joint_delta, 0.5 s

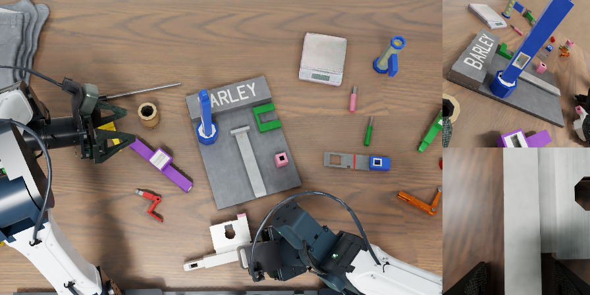R joints 51 69 14 -6 -16 -52, 112 -43 20, 9 54 -84, 95 22 24, 47. L joints 23 121 76 -80 72 95, 340 226 140, 23 -94 -26, -80 -33 50, 90. Camera 22 38 925, 33 0 -95, 0 -100 0

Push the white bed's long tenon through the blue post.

R501500500501507500453 L500500500500500500501
